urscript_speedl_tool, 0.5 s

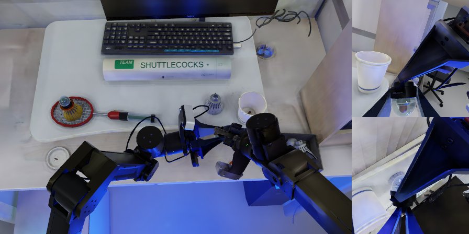R 130 742 322, -36 68 64, -84 -54 10, 7. L 110 766 317, 98 -13 16, 11 -33 -94, 32. Camera 909, 0 90 43, 100 1 0

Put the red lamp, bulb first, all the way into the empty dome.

speedl(in_tool([0.000, 0.000, 0.001, -0.01, 0.00, 0.00]), a=5) # right
rq_move(191) # right
speedl(in_tool([0.000, 0.000, 0.000, 0.00, 0.00, 0.00]), a=5) # left
rq_move(255) # left
